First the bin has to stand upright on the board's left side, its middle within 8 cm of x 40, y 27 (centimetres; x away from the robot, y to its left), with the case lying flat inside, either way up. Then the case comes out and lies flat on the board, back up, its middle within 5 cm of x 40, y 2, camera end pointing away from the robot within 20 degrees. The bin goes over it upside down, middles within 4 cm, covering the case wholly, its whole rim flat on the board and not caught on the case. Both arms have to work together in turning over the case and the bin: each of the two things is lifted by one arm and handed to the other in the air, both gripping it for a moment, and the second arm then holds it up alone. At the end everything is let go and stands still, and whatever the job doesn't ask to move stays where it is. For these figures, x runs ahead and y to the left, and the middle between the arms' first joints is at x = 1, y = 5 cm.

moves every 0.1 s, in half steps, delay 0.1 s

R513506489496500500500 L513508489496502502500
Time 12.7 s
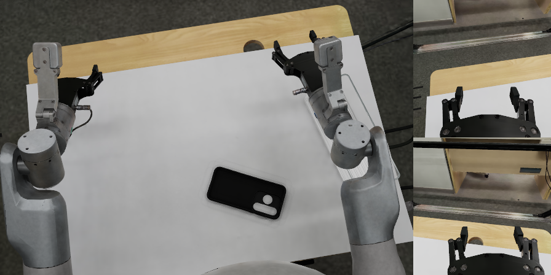C574 R544738370472526592596500529070e578734231 L434737353502555583600498498070e433732226

R525512479492498497500 L528514481492504501500
R549524461485498494490 L559530460482508502490
R566530449479498492490 L581542445475510505490
R577532442477498491487 L600548435473512505485
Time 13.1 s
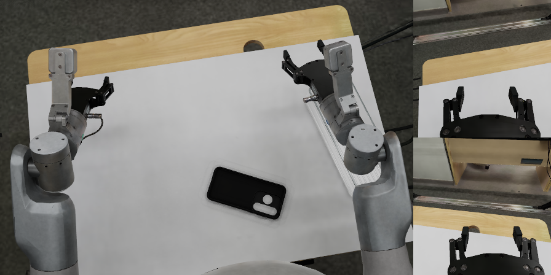C574 R550742364471534589595500531065e582733228 L442741347505563578600498495064e433732225

R577532440477496491492 L597556426469514511490
R577534440477496489489 L604558419466516512486e439468525
R577534442479498490492 L610562416464518512490e468476533
R575534442479498492488 L610560416465516510486
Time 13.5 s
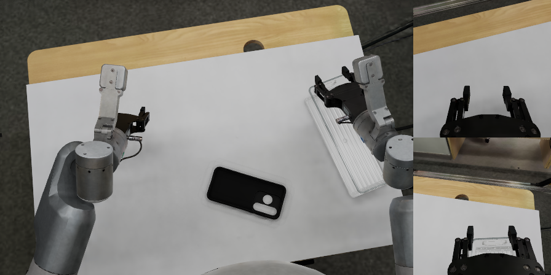C574 R568749351472552581594499533050e595728221 L464754331508580559599500486045e424727228

R575536440477496491492 L605552427469516509490
R575534440477496491489 L606550431469514505486e458440586
R575532442477498491492 L602550433471514507490e423390630
R557526454481498492492 L567548443474514517487e455388632
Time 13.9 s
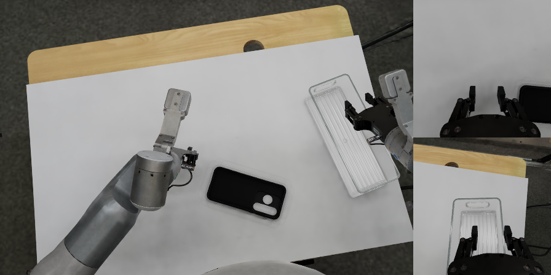C574 R582756339473566570593500536037e604723215 L489765314512592537597497476028e423721240

R542518468487498494495 L566540451476514515491
R520510484494500497500 L554524470485510508492
R509506495 L538516480491506505500
L517510490e510480523
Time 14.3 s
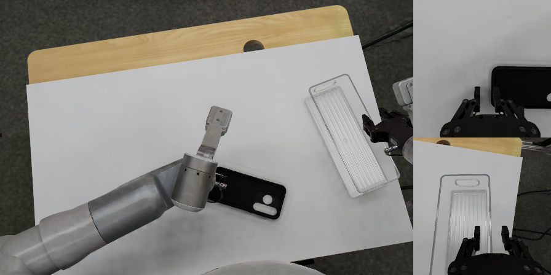C574 R587758335474571566593500536033e609719213 L500772305508597523595499469017e422709257

L504502500e503486512
L497498506
hold
hold
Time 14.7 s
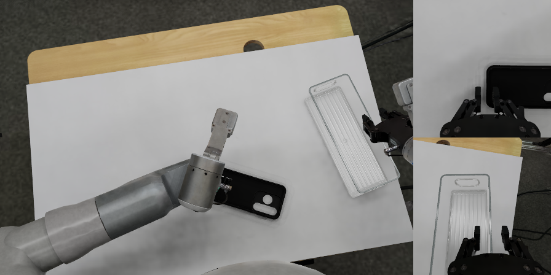C574 R587758335474571566593500536033e608719213 L500772305507597523595500469017e423707259

hold
R502514496 L500510498
R503528492 L501520494
R503542490 L501528490e495484510
R505546490 L501532490e494476515
R503536492498498500490 L494522503
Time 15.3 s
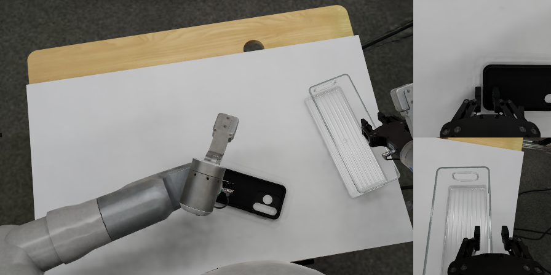C574 R588765334474570566593499537033e608720212 L501777303508597523595499469017e423706259

R500526496498498500490 L494516503
R498512500500500500482 L498510502500500500492
R500504500500500500487 L500508498500500500492e496474518
R498498500500500500481 L500506498500500500487e498468522
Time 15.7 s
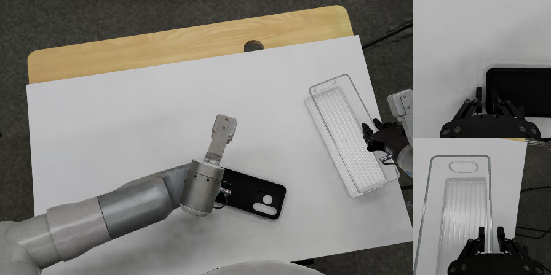C574 R589768334474571566593500537014e607720211 L501780303508597522595499469009e423704261

R498498500500500500487 L495500506502500502491
R500498500500500500495
hold
R500484504 L500490502
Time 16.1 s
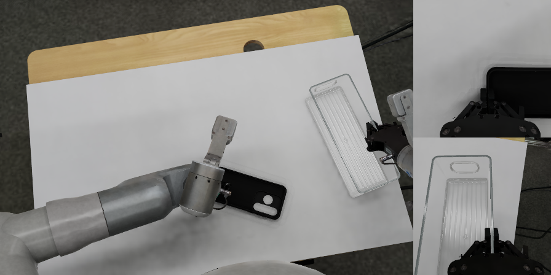C574 R588768333474571566593500537003e607720211 L501780303508597523595500469002e422701263

R499468508 L500478502
R498454514 L502456502e492460519
R496450518 L502440502e489448525
R497466512 L495446510
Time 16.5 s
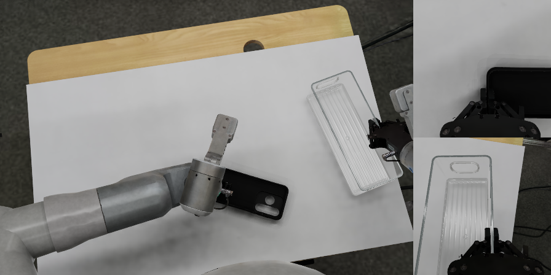C574 R588763334475572565593500536003e608720212 L501774303508597521595499470002e422697265

R497482508 L497462506
R498492504 L500480502
R498494504 L502492504e497484506
R498494504 Le497486506
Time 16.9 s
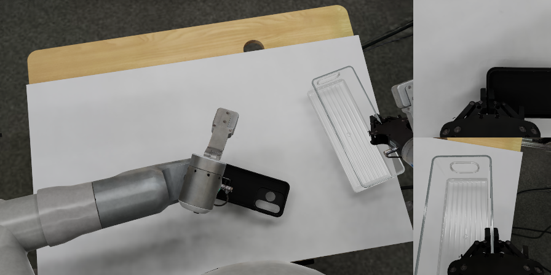C574 R588761335475571565593499536003e608719213 L501768303507597522595500469002e421692267

R498494504
R498494504
R498494504
R498494502
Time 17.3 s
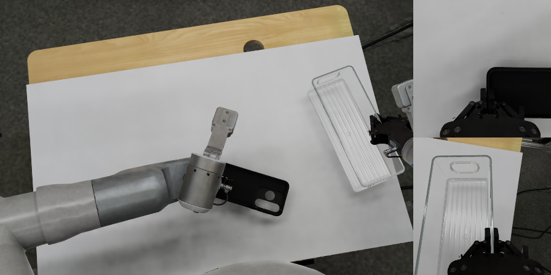C574 R588761335475571566593499536003e608719213 L500768304507597523595500469002e421691268

R500496502
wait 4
R482498500500498500498 L484492502500504500499
R462498500500496500498 L467486506
R418498499500492500498 L430470516502508500499
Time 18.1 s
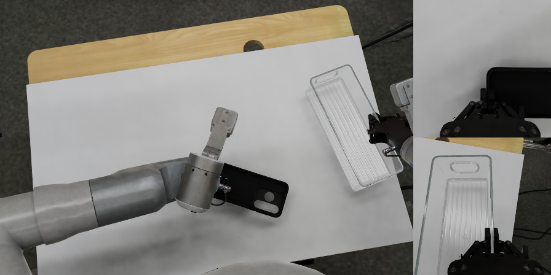C574 R586760335474571565593500537003e608720214 L499767304508597522595500467002e418689267

R388500498500490500498 L405456522500514500499e421442467
R361496499502488502498 L375446535502516500499e409432452
R353496500502488502498 L363440537504518502499
R347494497502486502498 L364446533502514502499
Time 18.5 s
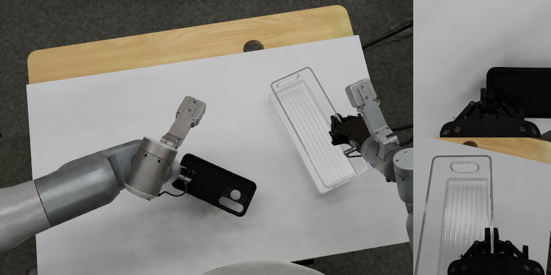C574 R560760335469571563590499544003e600726218 L476758308511597520589499454002e402679258

R349494497502486502498 L376450531502514500499
R348494493500488502498 L380460527502514500499
R348494489500490502498 L385468523502514500499
R347496485502490502498e428522530 L393476518500514500499e467458452
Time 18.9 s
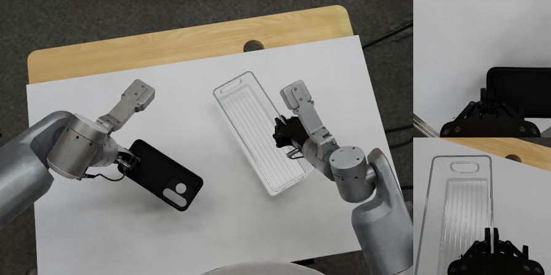C574 R530760334465571560586499551003e587731225 L453750313514597520582500442002e391672245

R349498481502490502498e426518528 L393476518500514502499e474444461
R350500475500488502498 L391478520502514502499
R350500475500490502498 L389478518502514502499
R352500474500492502498 L392480516500514502499
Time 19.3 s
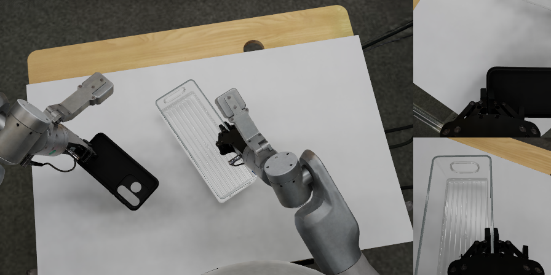C574 R501761330461571558582499557003e571734229 L433746316517597518574499432002e387664238

R350500469500492502498 L398482517500514502499
R350498469500492502498 L400482517502512502499
R350498469500492502498e419488523 L402484517502512500499
R362498471500492502498e441486538 L424488514502510500499
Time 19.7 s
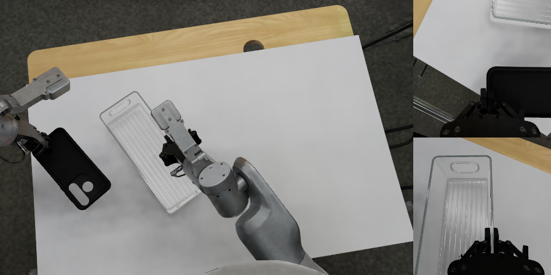C574 R475762325458571556580500560003e556734232 L416743319519597516566499425002e385659235

R380500477502492500498 L445492508500506502499
R425514488 L473496503
R462528496 L490498503
R488530497e513498526
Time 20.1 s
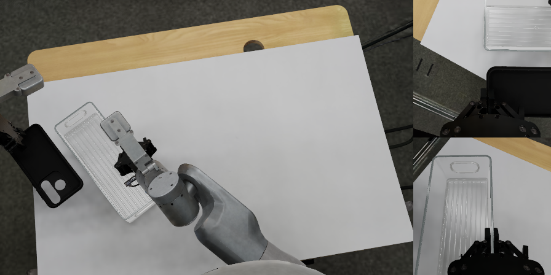C574 R456765321455571555578500563003e548732239 L407742320519597515563500422002e385657235

R496520498e521498528
R502506504502498498514
R502502502500498498511
R500502498500500498521
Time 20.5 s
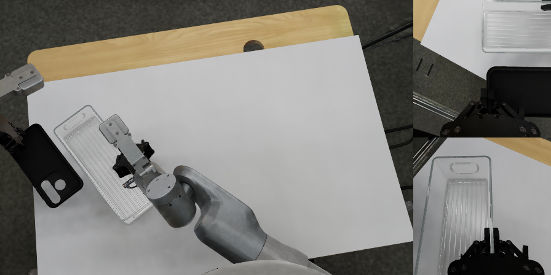C574 R454768321455570555578500563012e551732244 L407742320519597515563500422002e385657235

R500500498500500498514e515496524
R500486496500500500511e517496530
R504470504
R512448501502496500505
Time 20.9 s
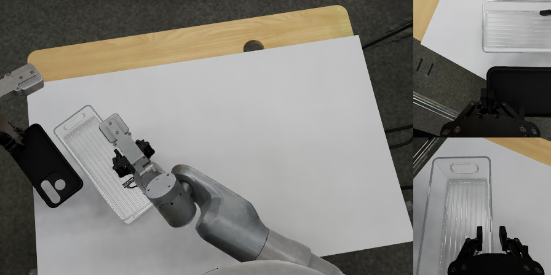C574 R455766320455571555578501563026e553731247 L407742320519597515563500422002e385657235

R524432499502496502500
R564434505507492507505e582502523 L514504502
R598450503511488509500e638496529 L528508503
R628458510515486506505 L560518507
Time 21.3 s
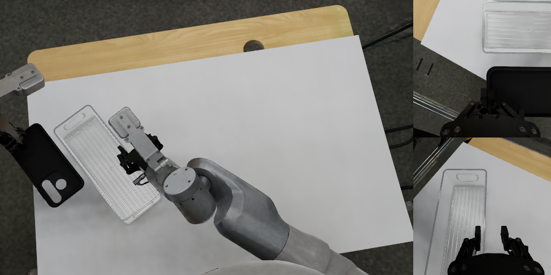C574 R463753320449567554574503567031e563731249 L408742321519597515563500422002e386657236

R624456504513484509500 L583524509
R630458506513486509506 L604530507
R630460504513486508500 L610534508
R621466501511486505505 L590546506
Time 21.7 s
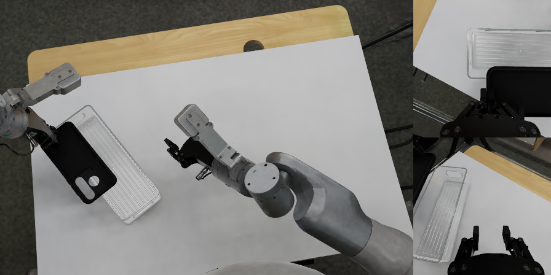C574 R487743321437557553566502576037e596723250 L424747323518597516564501423002e388660241

R610470502510488505500 L568556502
R580482501506492503500 L534550498
R556494500504494500500 L514538498
R527500497 L502520500
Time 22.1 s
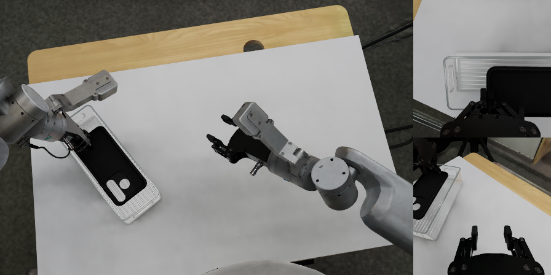C574 R506735322429549551558500581040e618709246 L435757324519597515563500422002e391665247

R510506499 L502506498
R500504496
R500504496
R498504496
R500504498
R500504498
R500504498
R500504498
R500504498
R500504498
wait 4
L498512502
L496524502
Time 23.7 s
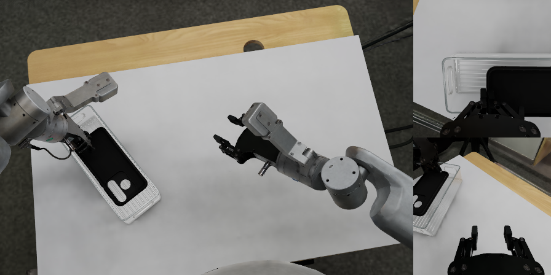C574 R508736322430550551558500581040e621706245 L436758324519597515563500422002e392666248

L494546499
L496562498
L498570496
L498570496
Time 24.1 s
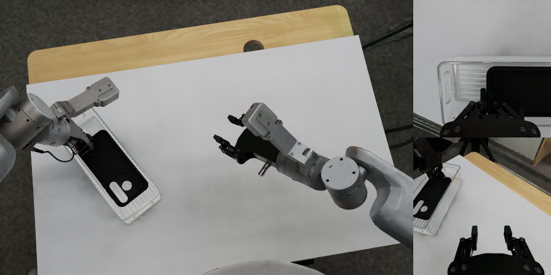C574 R508736322430550551558500581040e621706245 L435769324519597516563500422002e393670249

L499556494
L499540494
L500528498
L498522498
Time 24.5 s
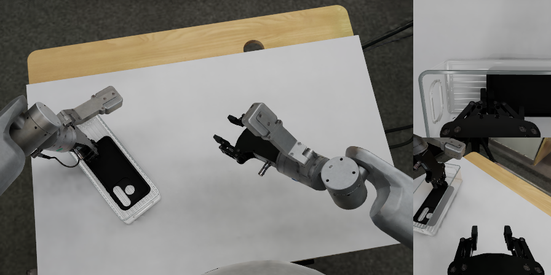C574 R508736322430550551558500581040e621706245 L435777324519597515563500422002e395674251

L498512498500502502514
L498504498500502502508
L498500500500500500512
L498498500500500500506
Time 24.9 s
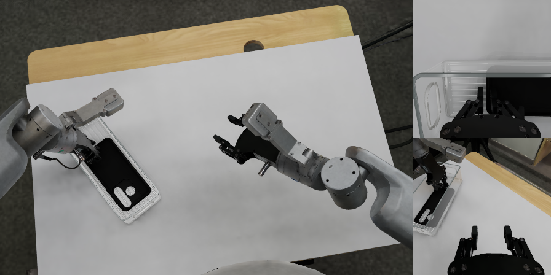C574 R508736322430550551558500581040e621706245 L435779324519597515562500422011e395675251

L498480500498500500505
L500464500
L498456502
L498456500
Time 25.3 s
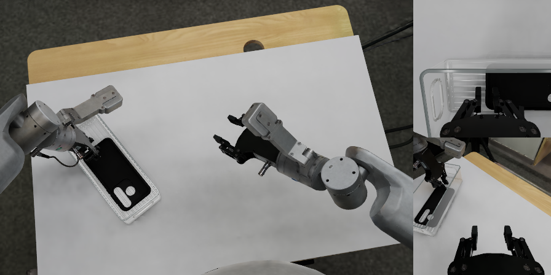C574 R508736322430550551558500581040e621706245 L435773323519597514562499422016e394673250

L498472502e493496489
L500488502e497504494
hold
hold
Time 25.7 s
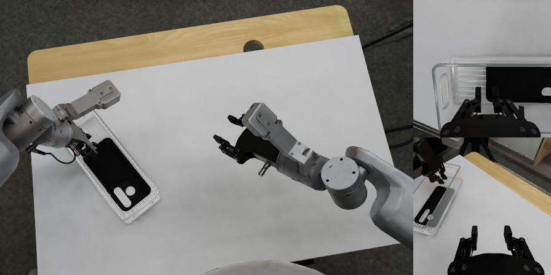C574 R508736322430550551558500581040e621706245 L435769324519597515562500422016e393672249

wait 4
L500514500
L500528500
L500536502
L500540500
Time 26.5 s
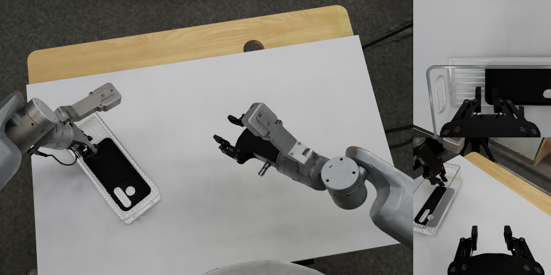C574 R508736322430550551558500581040e621706245 L435773324520597515562499422016e394674250

L498532498
L498524498
L498514502502500502493
L500510500502500502493
